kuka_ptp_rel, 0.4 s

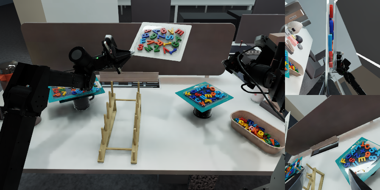R joints -24 62 56 -10 -39 24, 358 -340 311, 93 28 -23, 11 -82 -57, 61. L joints -17 130 99 72 64 -101, 479 -13 314, 6 -96 28, -45 22 86, 2. Camera -212 -47 581, 84 -1 -55, -1 -100 0

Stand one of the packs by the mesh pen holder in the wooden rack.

R: PTP_REL {A1 1.10, A2 8.18, A3 9.05, A4 -1.08, A5 -7.55, A6 3.53}
R: GRIP(54.7)
L: PTP_REL {A1 0.57, A2 0.77, A3 1.20, A4 1.44, A5 0.47, A6 -1.75}
L: GRIP(0.0)
